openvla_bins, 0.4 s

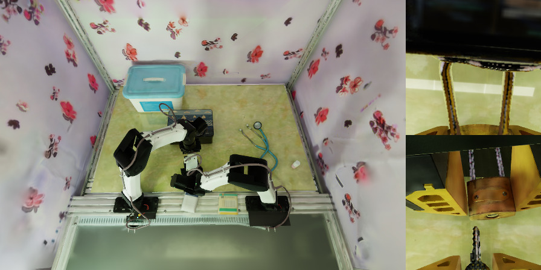R -60 129 971, -12 -56 82, 99 -13 6, 15. L -57 85 995, 6 45 89, 99 -15 1, 29. Camera 950, 0 -50 -87

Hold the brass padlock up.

128 128 128 128 129 128 26 128 128 128 129 127 128 45
